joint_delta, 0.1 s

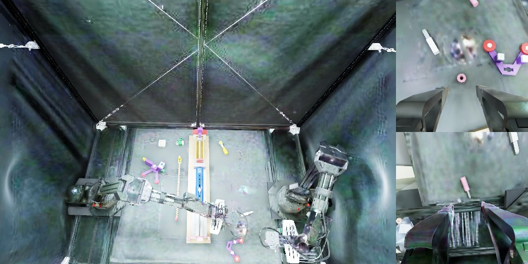R joints 70 -27 42 -12 71 77, -193 -355 176, 0 17 -99, 100 -5 -1, 34. L joints -9 37 -15 -5 34 6, -109 -140 56, -15 -54 -83, -97 23 2, 39. Camera -208 17 1216, 45 -1 -89, 2 -100 2

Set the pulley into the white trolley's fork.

R477536523517457461499 L500500500500500500499
